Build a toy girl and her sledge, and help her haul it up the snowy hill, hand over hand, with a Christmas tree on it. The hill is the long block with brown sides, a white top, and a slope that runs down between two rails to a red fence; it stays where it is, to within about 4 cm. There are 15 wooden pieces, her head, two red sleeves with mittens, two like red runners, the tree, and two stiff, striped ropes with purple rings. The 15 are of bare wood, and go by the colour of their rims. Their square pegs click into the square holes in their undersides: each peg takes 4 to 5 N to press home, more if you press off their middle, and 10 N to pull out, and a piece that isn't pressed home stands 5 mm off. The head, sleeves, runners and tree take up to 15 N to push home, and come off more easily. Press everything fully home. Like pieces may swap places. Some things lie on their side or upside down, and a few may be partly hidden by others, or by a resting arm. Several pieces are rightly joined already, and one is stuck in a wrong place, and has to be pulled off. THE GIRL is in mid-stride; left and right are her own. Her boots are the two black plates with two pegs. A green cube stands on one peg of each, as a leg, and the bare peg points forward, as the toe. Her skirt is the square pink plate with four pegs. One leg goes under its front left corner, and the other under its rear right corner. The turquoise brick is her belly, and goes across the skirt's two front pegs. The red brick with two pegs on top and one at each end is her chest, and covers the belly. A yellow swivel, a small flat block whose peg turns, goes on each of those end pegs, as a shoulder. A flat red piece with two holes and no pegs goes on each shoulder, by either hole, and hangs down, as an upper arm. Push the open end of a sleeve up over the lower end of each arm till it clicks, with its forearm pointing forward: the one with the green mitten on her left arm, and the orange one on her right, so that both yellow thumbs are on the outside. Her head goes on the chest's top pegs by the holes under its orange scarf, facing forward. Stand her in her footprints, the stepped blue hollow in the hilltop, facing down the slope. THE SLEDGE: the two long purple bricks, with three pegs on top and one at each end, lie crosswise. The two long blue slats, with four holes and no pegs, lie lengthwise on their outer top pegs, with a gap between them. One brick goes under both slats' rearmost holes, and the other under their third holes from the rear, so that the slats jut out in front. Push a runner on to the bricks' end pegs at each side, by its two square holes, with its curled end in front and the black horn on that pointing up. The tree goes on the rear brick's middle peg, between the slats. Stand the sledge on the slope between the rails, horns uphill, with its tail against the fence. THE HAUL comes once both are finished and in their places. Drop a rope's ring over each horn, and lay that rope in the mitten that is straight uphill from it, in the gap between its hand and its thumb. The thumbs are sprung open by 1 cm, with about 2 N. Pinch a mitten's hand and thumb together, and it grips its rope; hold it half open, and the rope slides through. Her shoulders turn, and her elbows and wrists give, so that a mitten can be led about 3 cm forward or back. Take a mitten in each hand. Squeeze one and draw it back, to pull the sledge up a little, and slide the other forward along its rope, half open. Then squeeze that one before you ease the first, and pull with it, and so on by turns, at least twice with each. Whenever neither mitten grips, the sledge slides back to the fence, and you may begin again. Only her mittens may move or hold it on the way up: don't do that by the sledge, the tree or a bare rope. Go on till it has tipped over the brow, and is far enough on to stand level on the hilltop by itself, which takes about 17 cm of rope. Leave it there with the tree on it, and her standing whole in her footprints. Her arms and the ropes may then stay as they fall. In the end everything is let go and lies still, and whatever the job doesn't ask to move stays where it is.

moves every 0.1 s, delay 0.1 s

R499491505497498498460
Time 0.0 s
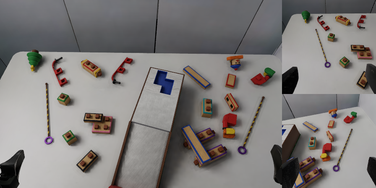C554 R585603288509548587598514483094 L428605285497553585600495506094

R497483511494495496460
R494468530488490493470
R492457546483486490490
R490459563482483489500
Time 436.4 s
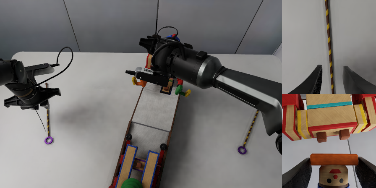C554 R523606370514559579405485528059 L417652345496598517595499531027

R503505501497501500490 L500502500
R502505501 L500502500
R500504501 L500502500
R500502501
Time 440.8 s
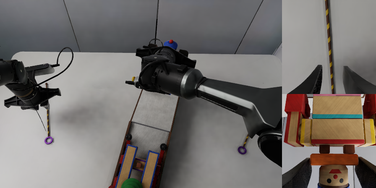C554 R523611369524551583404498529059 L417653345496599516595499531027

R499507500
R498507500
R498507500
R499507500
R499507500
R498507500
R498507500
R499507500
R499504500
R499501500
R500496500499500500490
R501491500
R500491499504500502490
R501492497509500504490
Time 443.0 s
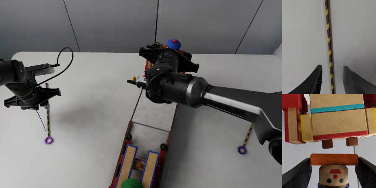C554 R525608369521541589405487529059 L417653345496599516595499531027

R496496498
R496496498
R496496498
R496496498
R497497498
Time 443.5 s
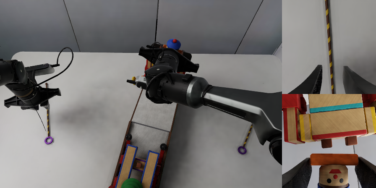C554 R524608369521541589405486528059 L417653345496599516595499531027

R498498499
hold
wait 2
R499507499499499499490
R498514499
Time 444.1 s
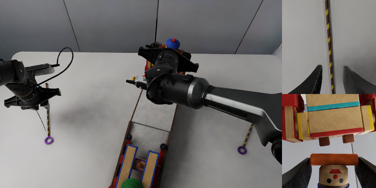C554 R524607369519540590405486527059 L417653345496599516595499531027

R498514499499500498490
R498513500
R498514500
R500516501
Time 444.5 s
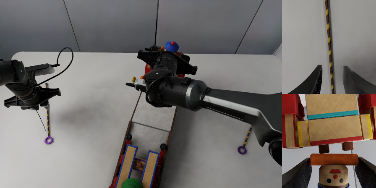C554 R523610368519540590405486526059 L417653345496599516595499531027

R501517500
R501519500
R499516501
R498514502497501499490
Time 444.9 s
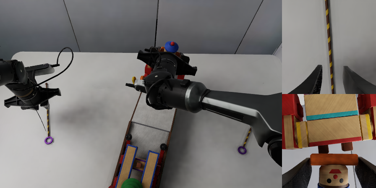C554 R523610368519538591405485526059 L417653345496599516595499531027

R497513503497502499490
R497513504497502498490
R496513503497502498490
R497512502497502498490
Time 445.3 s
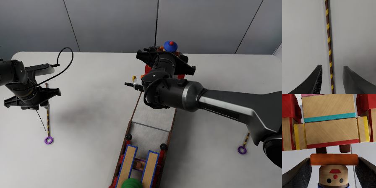C554 R522610369520538590405486527059 L417653345496599516595499531027

R501512503494502498490
R504513504492502497490
R503514503491502496490
R502515503490502495490
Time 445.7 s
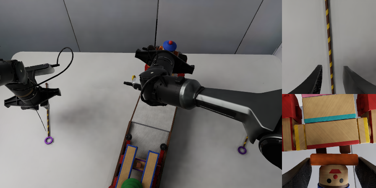C554 R522610370521540589405488528059 L417653345496599516595499531027

R502516502490501495490
R503518501490501495490
R504519501489501495490
R505520501489501494490
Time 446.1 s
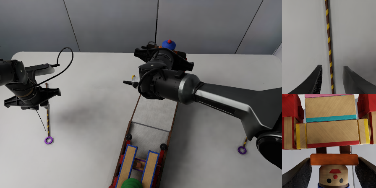C554 R522610370522545586404493528059 L417653345496599516595499531027

R505518501492501496490
R506516501495500498490
R504511500496500498490
R502506498496499498490
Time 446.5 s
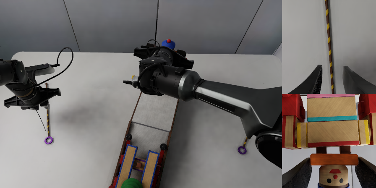C554 R522610370522548585404495528059 L417653345496599516595499531027

R503507499496499498490
R503507499496500499490
R502507500497500499490
R503507500
